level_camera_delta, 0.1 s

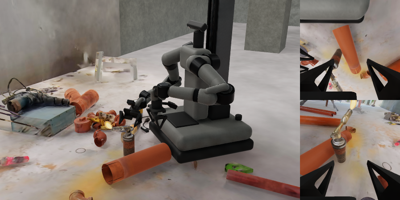R -133 786 1746, -30 40 -86, -95 -8 30, 89. L 33 701 1566, -1 100 2, 35 2 -94, 89. Camera 974, 0 34 94, 100 0 0

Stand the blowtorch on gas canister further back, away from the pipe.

R522510479501500494499 L500500500500500500499
